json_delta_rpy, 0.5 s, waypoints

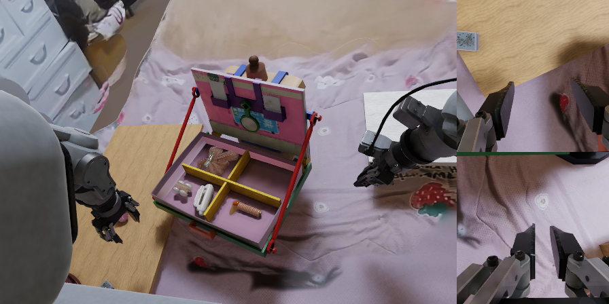R 480 -249 186, 17 48 -86, 94 -35 0, 17. L 317 260 193, 5 11 -99, 93 -36 1, 53. Camera 1 -193 860, 61 29 -74, 19 -96 -22

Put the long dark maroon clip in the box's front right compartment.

{"right": {"rotation": {"roll": 0.0, "pitch": 0.0, "yaw": -0.1}, "grip": 0.18}, "left": {"position": {"x": -78.2, "y": 150.0, "z": -41.9}, "rotation": {"roll": 10.9, "pitch": -3.6, "yaw": -6.4}, "grip": 0.54}}
